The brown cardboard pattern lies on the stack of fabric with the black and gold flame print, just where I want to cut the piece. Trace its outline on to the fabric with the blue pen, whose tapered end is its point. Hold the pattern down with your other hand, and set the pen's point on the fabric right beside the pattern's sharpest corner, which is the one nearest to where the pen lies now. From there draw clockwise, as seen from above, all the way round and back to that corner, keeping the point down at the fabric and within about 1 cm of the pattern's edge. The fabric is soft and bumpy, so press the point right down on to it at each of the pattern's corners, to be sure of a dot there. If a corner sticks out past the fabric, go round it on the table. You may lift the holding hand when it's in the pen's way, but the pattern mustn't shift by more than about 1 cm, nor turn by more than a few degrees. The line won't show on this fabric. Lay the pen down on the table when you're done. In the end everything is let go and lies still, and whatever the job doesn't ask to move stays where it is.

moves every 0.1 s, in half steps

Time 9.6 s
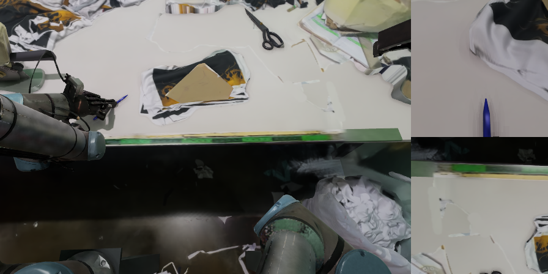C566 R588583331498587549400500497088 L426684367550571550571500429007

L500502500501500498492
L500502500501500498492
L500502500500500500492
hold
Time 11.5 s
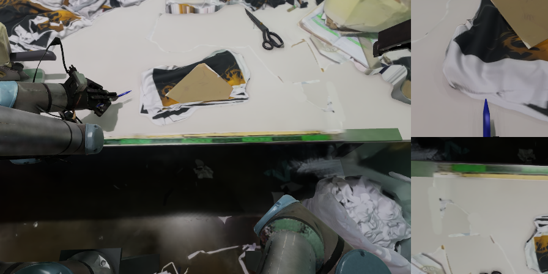C566 R588583331498587549400500497088 L431674368552571548548522415007

L533466507522534522492
L533468507521532519492
L535468506523534520492
L535466506523534520492
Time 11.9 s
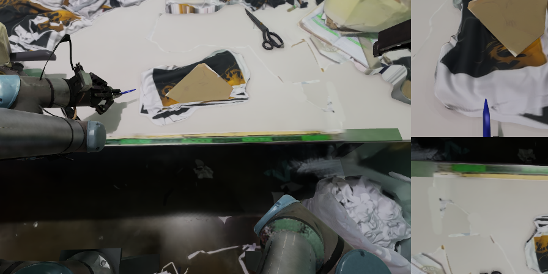C566 R588583331498587549400500497088 L434670369552571547534533412007

L535468506523534520492
R500500500500500500495 L535468506523534520492
R500500500500500500495 L535468506523534520492
R500500500500500500495 L534468505521532519492
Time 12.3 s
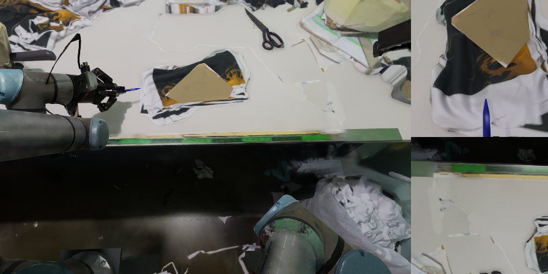C566 R588583331498587549400500497085 L439667369553571546518544412007

R500500500500500500489 L534470505524536523492
R500500500500500500494 L534470505527540525492
R500500500500500500488 L531474506531544527492
R500500500500500500488 L529478505532548528492
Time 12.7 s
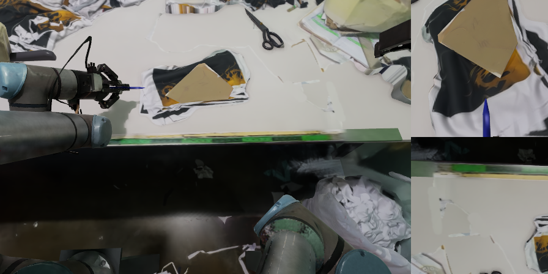C566 R588583331498587549400500497077 L443664370554571545500554416007

R500500500500500500488 L527480506534550529492
R500500500500500500488 L527484506534550529492
R500500500500500500488 L527484506534550529492
R500500500500500500488 L527486506534550529492
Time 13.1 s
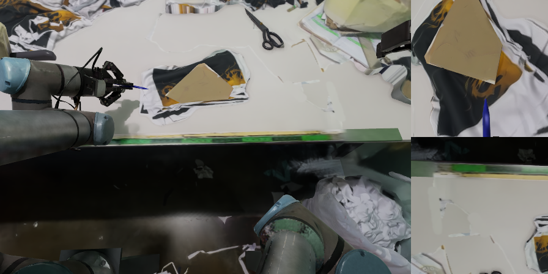C566 R588583331498587549400500497065 L445662370555571544479563425007

R500500500500500500487 L525488505534550529492
R500500500500500500488 L525488505534550529492
R500500500500500500487 L526490503535550527492
R500500500500500500488 L526490503535552527492
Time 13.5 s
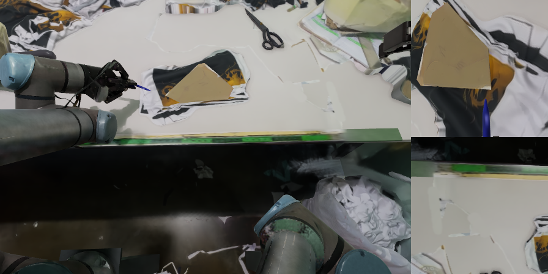C566 R588583331498587549400500497052 L449661371555571543455569443007

R500500500500500500488 L528492504535552527492
R500500500500500500488 L528492504535552527492
R500500500500500500487 L528494504535552527492
R500500500500500500488 L528494504536550525492
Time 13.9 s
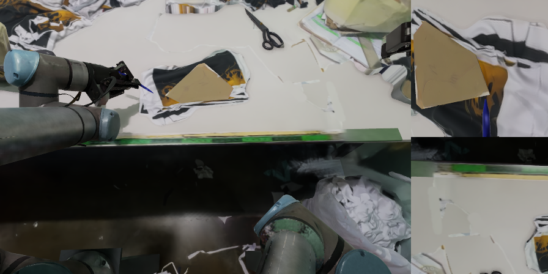C566 R588583331498587549400500497041 L452661371556572541437570465007

R500500500500500500487 L528494504536550525492
R500500500500500500488 L528496504536550525492
R500500500500500500488 L528498504536550525492
R500500500500500500488 L528500504536550525492
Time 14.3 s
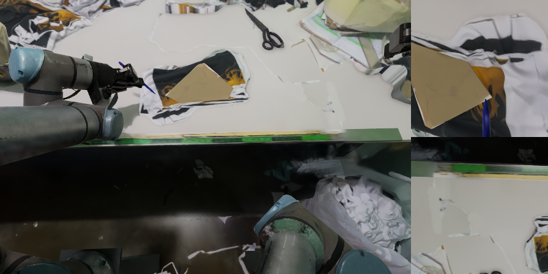C566 R588583331498587549400500497028 L455660372558571540425566490007

R500500500500500500488 L527500506536550525492
R500500500500500500488 L527502506536552525492
R500500500500500500487 L527502506536552525492
R500500500500500500488 L526502503536552525492
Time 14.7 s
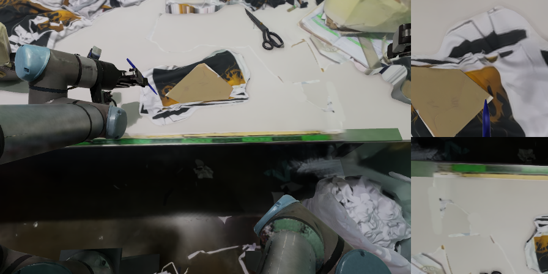C566 R588583331498587549400500497016 L458660372558571539420557516007

R500500500500500500487 L526504503536550525492
R500500500500500500488 L526504503537550524492
R500500500500500500494 L521502503529538519492
R500500500500500500490 L519504504527538518492
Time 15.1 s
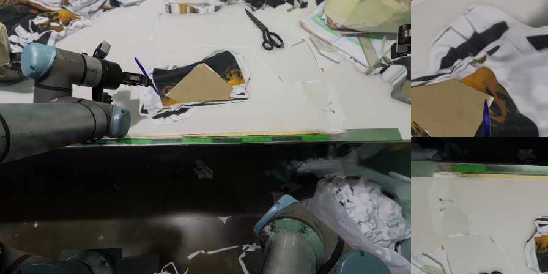C566 R588583331498587549400500497004 L461661373559572537420546539007

L519504504527536518492
L517504503522532515492
L517506503522532515492
L515506502522530515492
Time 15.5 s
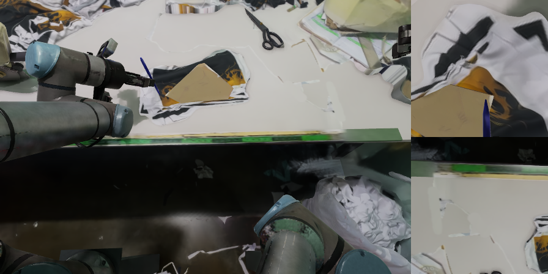C566 R588583331498587549400500497000 L463662373560572536424536554007

L515506502523530513492
L512506502519524511492
L511506501517524510492
L511504501517522510492
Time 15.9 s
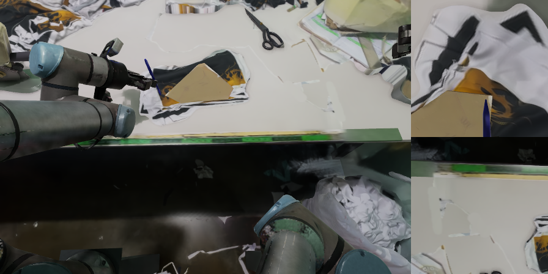C566 R588583331498587549400500497000 L464663373560572535429527565007

L511504501516522509492
L511504501516522509492
L508504502514520508492
L508504502514518508492
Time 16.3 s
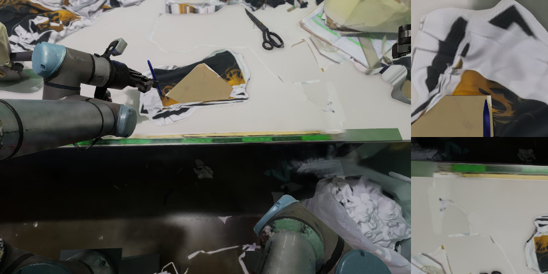C566 R588583331498587549400500497000 L465663373561572535434521572007

L506506501514518508492
L506506501512516507492
L506506501512516507492
L506504501512516507492
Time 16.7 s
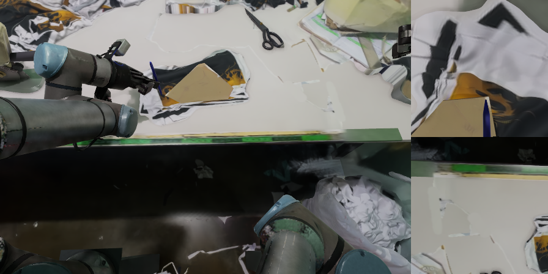C566 R588583331498587549400500497000 L466664374561572534439515578007

L506504501512516507492
L506504501510514506492
L506504501514518508492
L506504501516522509492
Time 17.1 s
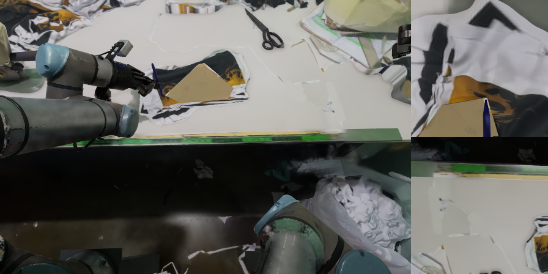C566 R588583331498587549400500497000 L466665374561572534444509582007

L506504501519526511492
L504504500517522510492
L504502500512516507492
L503502499509510505492
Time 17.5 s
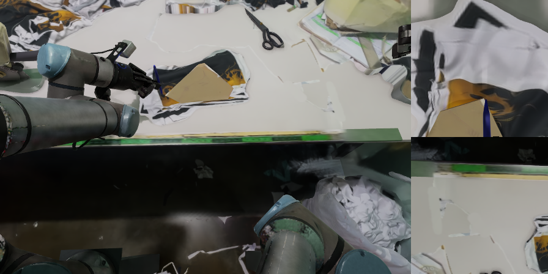C566 R588583331498587549400500497000 L467665374561572533451502587007

L503500499505506503492
hold
hold
hold
